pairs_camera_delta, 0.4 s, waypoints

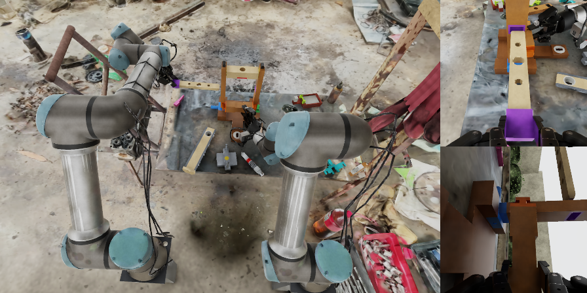R 119 -181 1234, -36 -75 55, 3 -60 -80, 39. L -217 -308 1177, 58 47 66, -6 84 -54, 36. Camera 1015, 2 -54 -84

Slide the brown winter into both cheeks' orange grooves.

R: position x=+0 y=-4 z=+4 rotation rx=+0.0 ry=-0.1 rz=+0.0 grip=-39 | L: rotation rx=+0.0 ry=+0.0 rz=+0.1 grip=-36
